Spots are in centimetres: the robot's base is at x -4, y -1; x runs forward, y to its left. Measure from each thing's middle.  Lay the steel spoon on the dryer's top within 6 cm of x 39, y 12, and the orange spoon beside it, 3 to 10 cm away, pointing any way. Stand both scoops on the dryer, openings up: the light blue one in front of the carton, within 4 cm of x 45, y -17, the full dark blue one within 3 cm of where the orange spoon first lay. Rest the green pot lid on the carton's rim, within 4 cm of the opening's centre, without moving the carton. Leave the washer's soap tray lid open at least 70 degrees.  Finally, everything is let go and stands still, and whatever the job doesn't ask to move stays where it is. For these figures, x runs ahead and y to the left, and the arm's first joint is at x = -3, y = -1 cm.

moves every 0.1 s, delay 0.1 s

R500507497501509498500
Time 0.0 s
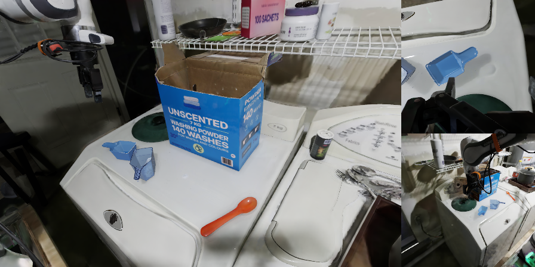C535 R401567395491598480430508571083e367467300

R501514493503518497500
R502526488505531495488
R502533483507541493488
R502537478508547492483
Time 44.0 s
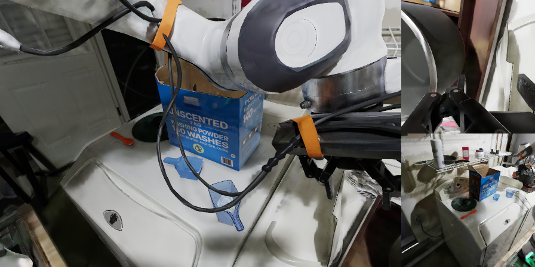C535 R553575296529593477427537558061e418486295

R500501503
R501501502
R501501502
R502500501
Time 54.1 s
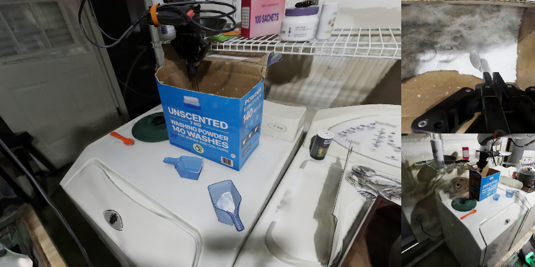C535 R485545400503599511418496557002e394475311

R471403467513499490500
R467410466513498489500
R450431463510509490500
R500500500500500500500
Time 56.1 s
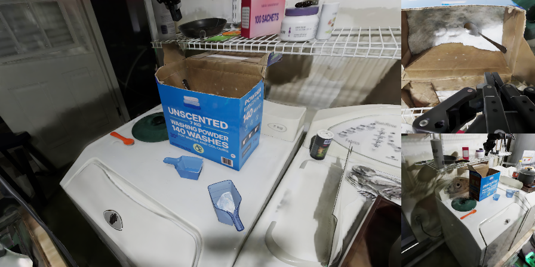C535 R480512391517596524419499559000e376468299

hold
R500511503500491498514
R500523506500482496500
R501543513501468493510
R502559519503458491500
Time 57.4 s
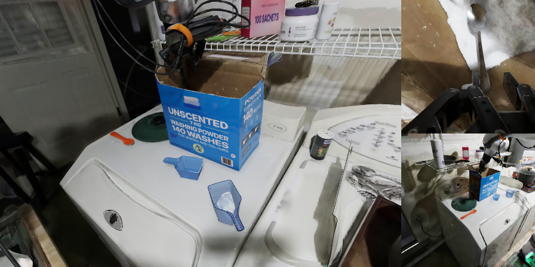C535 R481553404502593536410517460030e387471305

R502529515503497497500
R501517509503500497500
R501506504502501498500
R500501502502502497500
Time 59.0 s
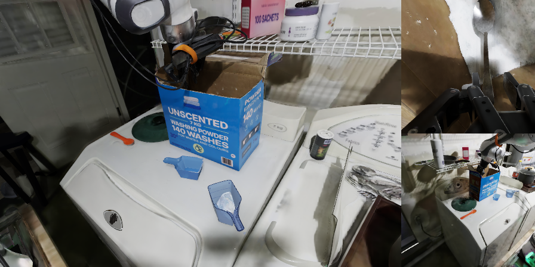C535 R481562408504592538413522456030e389472308

R500504502
R500507503501501500500
R499509504
R499511504502502499500
R499511504
R498511504502502499500
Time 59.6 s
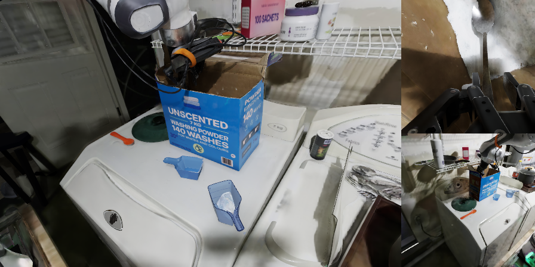C535 R480564408505592539412523458030e389472308

R498510504
R499510505
R500509506
R500510507
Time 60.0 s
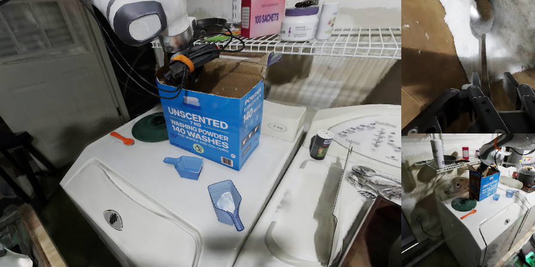C535 R480566408506591540412524460030e389472308

R501511508
R502512509
R502513509
R503513510
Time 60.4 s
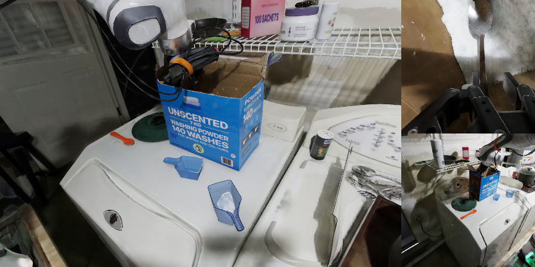C535 R479568409507591540412524460030e389473309

R503513510
R503513511
R503513511
R503513511
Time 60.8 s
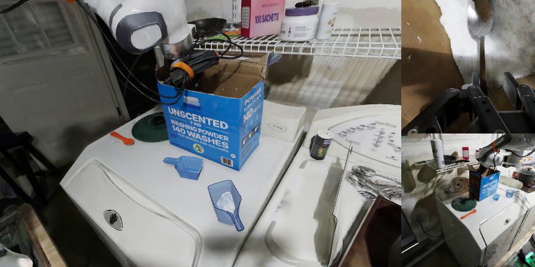C535 R479571410507591540412524460030e391473310

R503513511
R503513511
R503512511
R503509510
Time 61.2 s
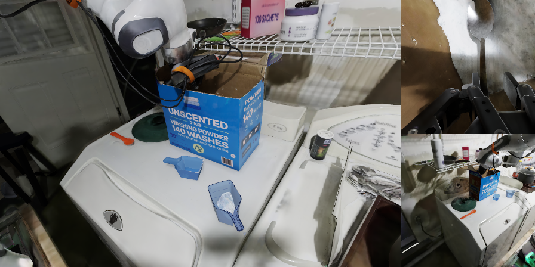C535 R479574411507592540412524460030e392474311

R503506509
R503504509501500500470
R503503509502500500470
R502503508501500500472
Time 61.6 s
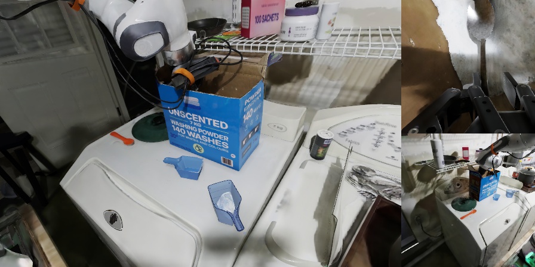C535 R480575412507591540412524460023e393474312

R502502505501499500482
R502501503500499501491
R502501503500499501492
R502501503500499501492
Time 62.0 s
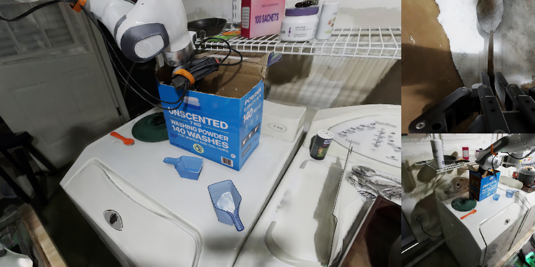C535 R480576413507591541412525461009e393475312

R501501502
hold
hold
R498501499
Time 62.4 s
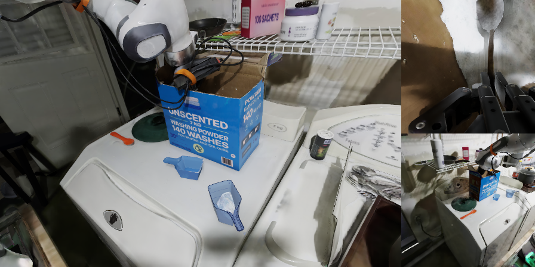C535 R481576414507591541411525461009e394475312

R498501498
R498501498
R498501498
R498500498
R498500498
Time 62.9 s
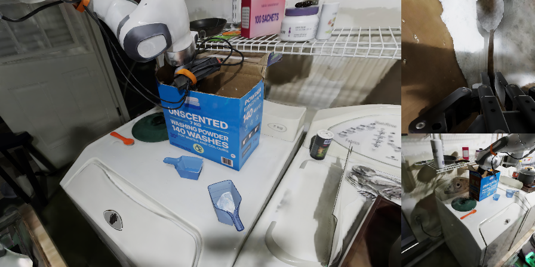C535 R481576414507591541412525460009e394475312

R498501498
R498500498
R498500499
R498500499
R498500499
R498500499
R498500499
R498500499
R498500499
R498500499
R498500499
R498500499
R498491495
R497482491
R497472487
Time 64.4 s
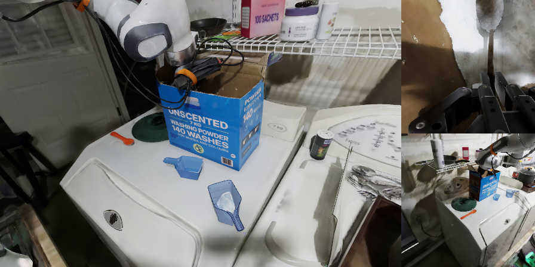C535 R480576413506591541412523459009e394475312

R499463485
R500451481
R501443477501501497492
R502438474501502497492
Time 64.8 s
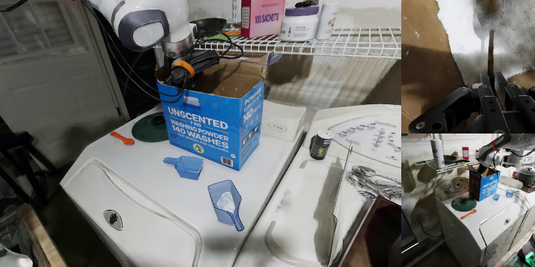C535 R478569410503592540412522458009e390473309

R503437472501502497492
R504434475501502497492
R505432478501502497492
R507420485501502497492
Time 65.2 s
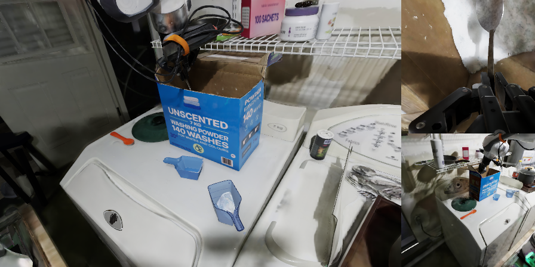C535 R477552404504591540412522458009e383470304

R508409490501503497492
R504404488499503497492
R499404484497503496492
R480431467492500493492
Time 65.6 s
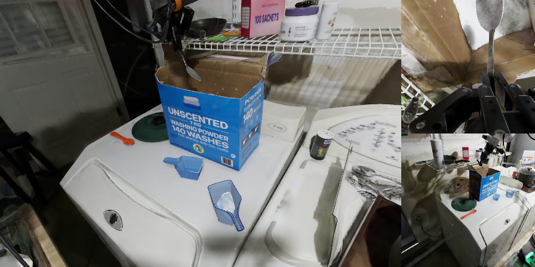C535 R475528401503591541413523456009e377468299

R462458452488498491492
R446487444484496489492
R434505442483494488492
R428528452482493486492
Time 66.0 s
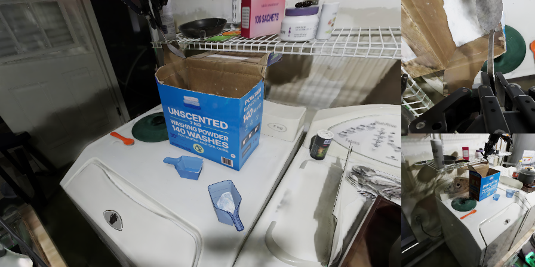C535 R462515390505595531417521448009e367467294

R428543462482491485492
R435559478482491485492
R444569492483492484492
R455574504486493484492
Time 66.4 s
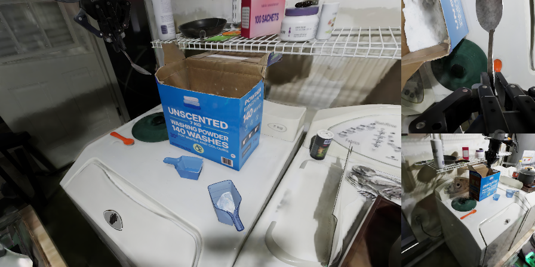C535 R438528382509599512426515434009e351468286

R460575512487493484492
R463574516488493484492
R464572519489492484492
R464572523489492485492
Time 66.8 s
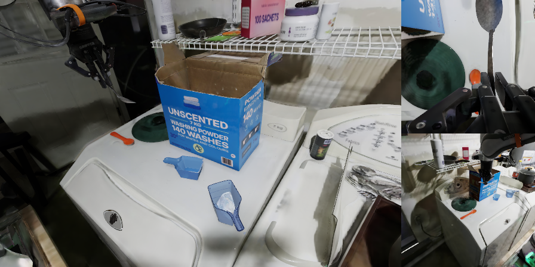C535 R421552383519598495435509425009e346468286

R463573527489491486492
R464575530489491487492
R464577532490490489492
R473582531494492492492
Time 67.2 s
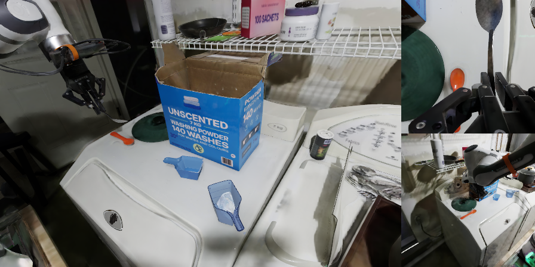C535 R407574386532593480443502418009e350468293

R481588529499495495492
R492581526503498499492
R497573523505500501492
R498559522506501502492
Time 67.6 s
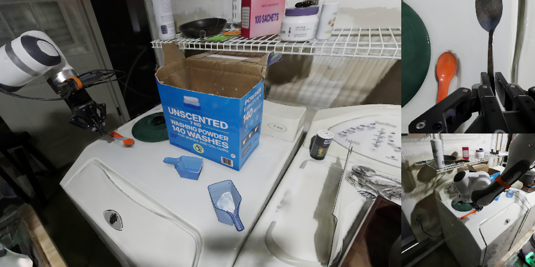C535 R401597389540588475448499414009e365469307

R497547522506501502492
R497529522507500501492
R498515523507500501492
R499506522507500500492
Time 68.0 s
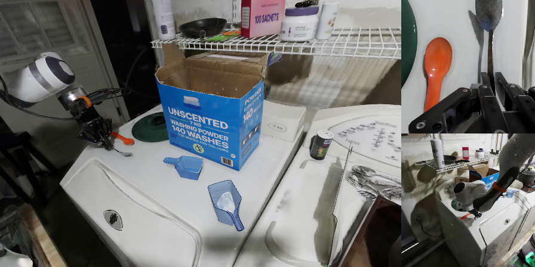C535 R400610389538589474448497415009e377472316

R501501521507500499492
R501500519507500499492
R501500518507499499492
R500501514505499500492
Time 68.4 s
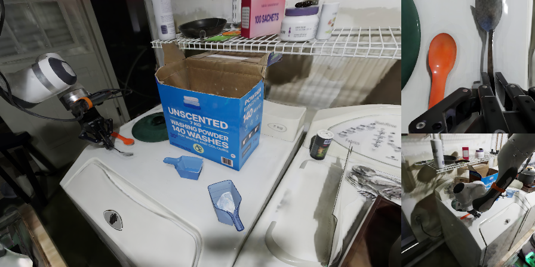C535 R400611391538589476448499415009e379473317

R500501509503500500492
R499502505
R499501503
hold
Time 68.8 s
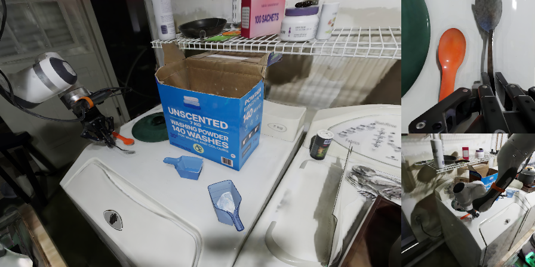C535 R400611394539590479448502415009e379473318

hold
hold
hold
R500499499500500500529
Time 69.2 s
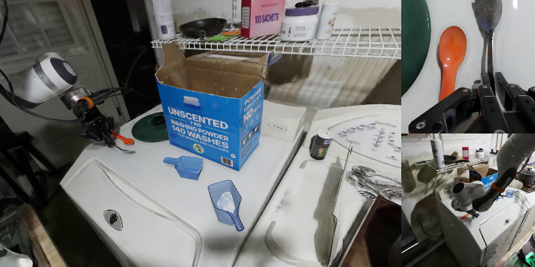C535 R400611395538590479448502415009e380473318

R500499499500500500529
R500499499500500500529
R500499499500500500520
R500499499500500500511
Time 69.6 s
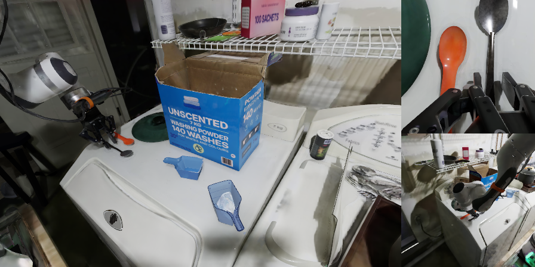C535 R400611395538590479448502415031e380473318

R500499499
hold
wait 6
R501483499
R501466500
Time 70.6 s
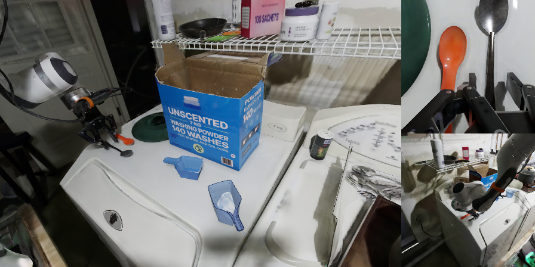C535 R400611395538590479448502415038e379473318

R510447507502505500500
R519434513503510500500
R528442517506524500511
R533456520509537502511
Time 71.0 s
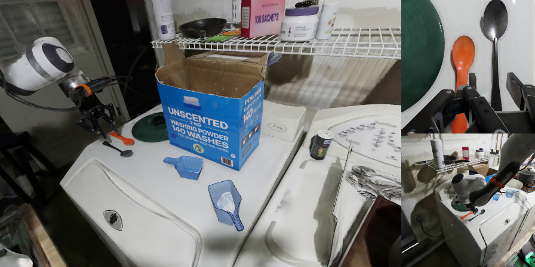C535 R403599398536591481441506419038e374470313

R538476525511546504516
R541491529512551506508
R543501535513553507514
R542506539513554509507
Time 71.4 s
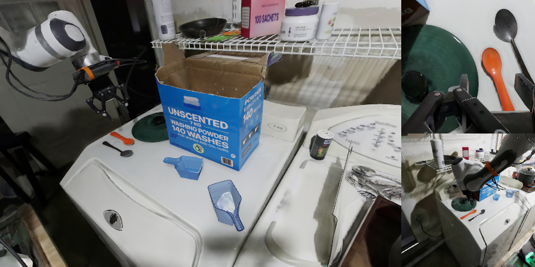C535 R415587406527594482413516453056e376471312

R542508541513555509514
R541508543513555509508
R541507543513554509514
R540506544514553509507
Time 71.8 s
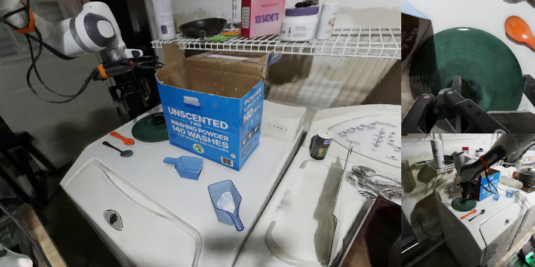C535 R429587417514598488401514507071e387475318

R533506538512544508509
R527507533510536507500
R514508523505523505500
R505509515502513504500
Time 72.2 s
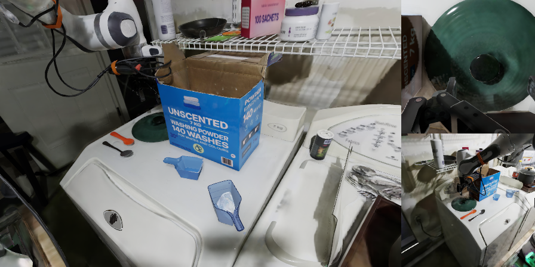C535 R440586426505600497413506549081e395479322

R500509510501507503500
R498508506500504503500
R497508505500502503500
R498508504499502503500
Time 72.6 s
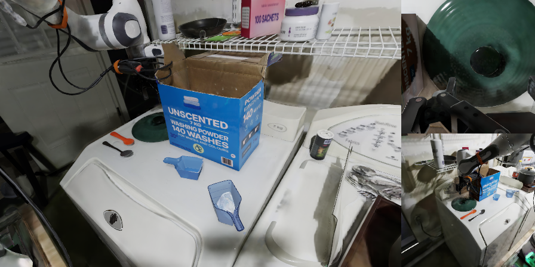C535 R441586428504600499417504555081e396481323

R498507504
R499506502
R500503500
hold
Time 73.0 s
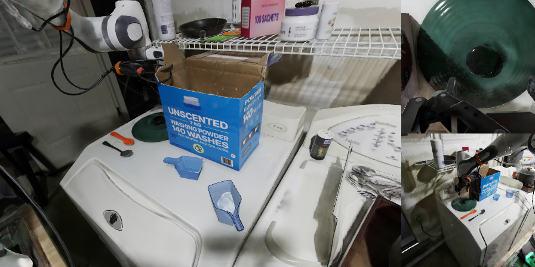C535 R440589430502600499417502556081e398482324

R500498497
R499497497
R499497497
R499498497
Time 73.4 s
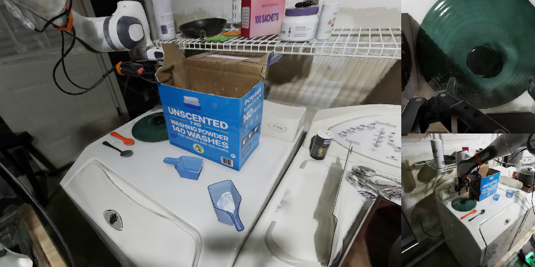C535 R440589430501600499417502556081e398482324

R500499498
R500499498
R500499498
hold
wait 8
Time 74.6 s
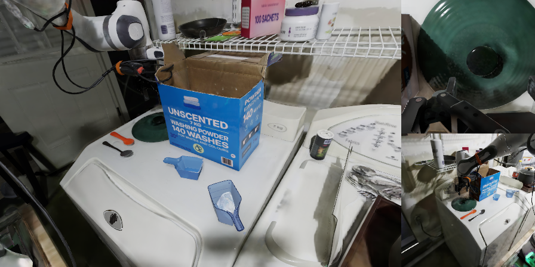C535 R440588429502600498417502556081e398482324

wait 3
R499521498
R499540499
R500553500
R502561506
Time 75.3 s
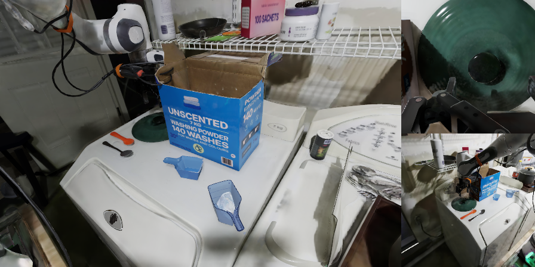C535 R440592427501600496417503556081e399483325

R503555509503500498500
R504546511503500498500
R503530512503500498500
R503517512503500498500
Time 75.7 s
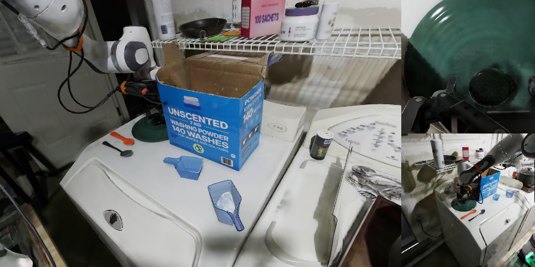C535 R439607426500600496417502556081e402486328

R503509512503500498500
R504505512503500498500
R504505511503500498460
R504505511502500498460
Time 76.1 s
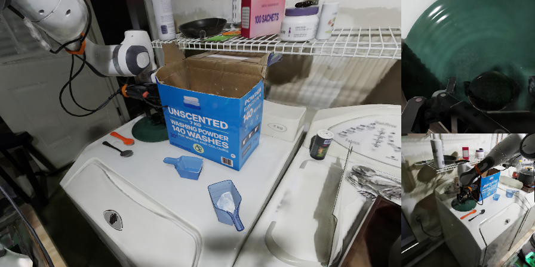C535 R439608426500600496417502556080e403487329

R503506510502500498460
R501506508501500499460
R501504506501500500460
R501503504501500500460
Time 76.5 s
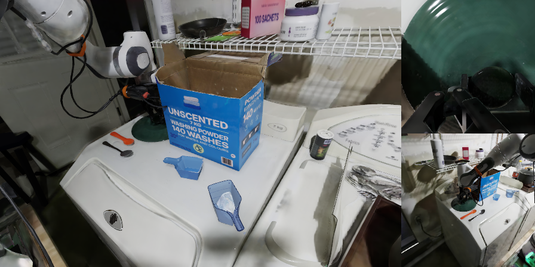C535 R440609428502600498417503556055e403488329

R501503504500500500460
R501503504500500500460
R501503504
R500503502
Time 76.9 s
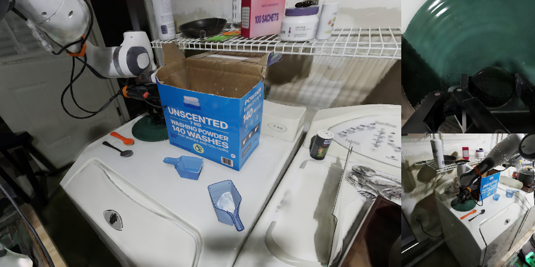C535 R440609429503600498417503556055e403488329

R500503501
R499503500
R499503500
R499503499
R499503499
R499503499
R499503499
R499503499
R499503499
R499503499
R499485500
R499468500
R493441495
R486414489500500501490
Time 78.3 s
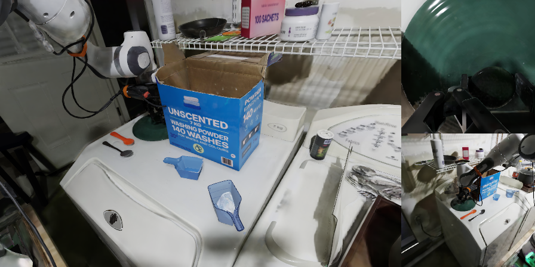C535 R441609429503600498417503556055e403488329

R474394477501500500490
R465383463
R457382451501498497490
R453388441500498497490
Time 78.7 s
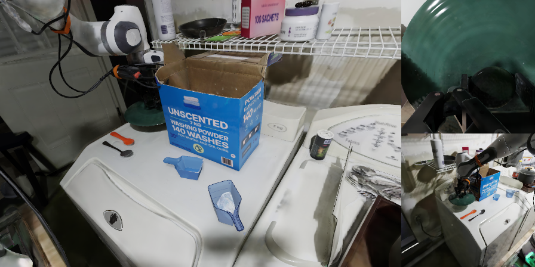C535 R436587430501600501418500558055e395481323

R451395436500498496490
R452400435500498496490
R453403436500498496490
R454405437501499496490
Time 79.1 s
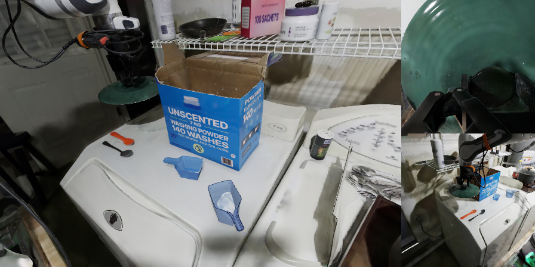C535 R423560419502600502418501557055e375470309

R464404437502499497490
R474404437503499497490
R506414441504498496490
R532424448506498496490
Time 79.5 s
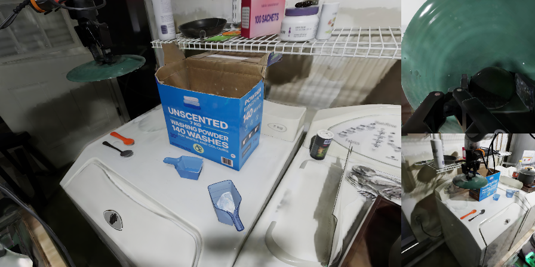C535 R415535406505600503418503558055e359467297

R559446461506498497490
R576465471506498498490
R586481480505497499490
R591488488505497498490
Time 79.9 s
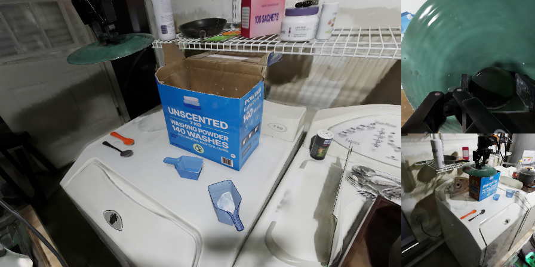C535 R432521394509599508419503559055e356467292

R594489495505497497490
R595488498505497496490
R595486499506496495490
R595485499506496495490
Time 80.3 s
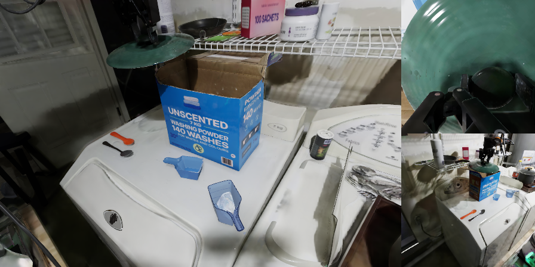C535 R461524390510599511419502559055e369467297

R589498500506496495490
R584512502506497495490
R561525505504497496490
R539532507503496497490
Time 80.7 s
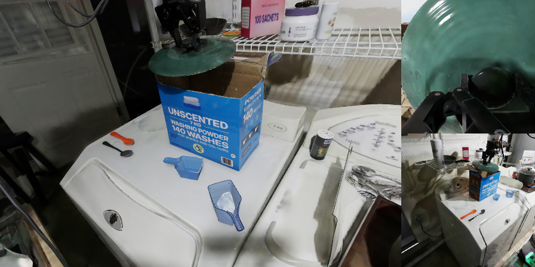C535 R488531389513598515419502559055e384470303

R518524507503496497490
R506512505503496497490
R499498500503497496490
R496496498502497497490
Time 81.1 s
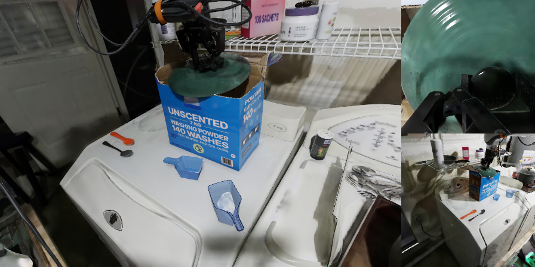C535 R496544391512598516419501558055e392473307

R496499498502498497490
R496502498502498497490
R496502498502498497490
R496502498502498497490
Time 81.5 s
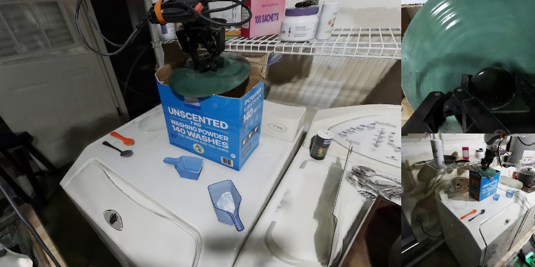C535 R496544391513598516419501558055e392473307

R496502498502498498490
R496502498501498498490
R496502498501498498490
R496502498501498498490
R496502498501498498490
R496502498501498498490
R496502498501498498524
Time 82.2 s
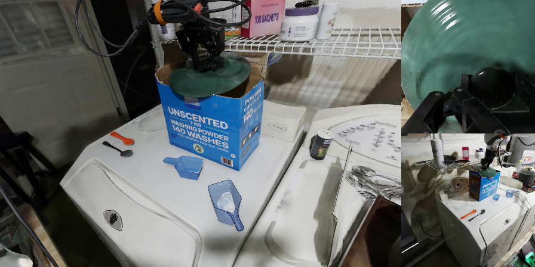C535 R496544391514598516419502558055e391473306

R496502498501498498524
R496502498501498498524
R495501497501498499518
R494498496501498499510
